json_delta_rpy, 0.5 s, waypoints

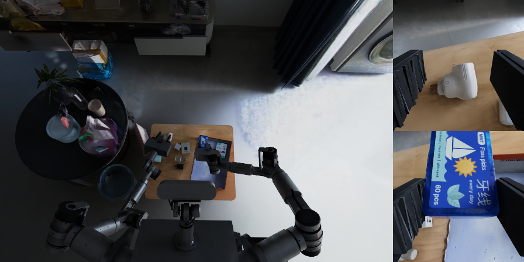R 489 -79 116, 65 16 -74, -3 -97 -24, 55. L 553 170 119, 78 -21 -59, -27 -96 0, 56. Camera 63 -20 1529, 35 -1 -94, 2 -100 1

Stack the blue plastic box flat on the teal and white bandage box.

{"right": {"position": {"x": -27.3, "y": -118.0, "z": -30.6}, "rotation": {"roll": -18.2, "pitch": -0.3, "yaw": -7.7}, "grip": 0.19}, "left": {"position": {"x": 0.0, "y": 0.1, "z": -0.1}, "rotation": {"roll": 0.3, "pitch": 0.0, "yaw": -0.4}}}
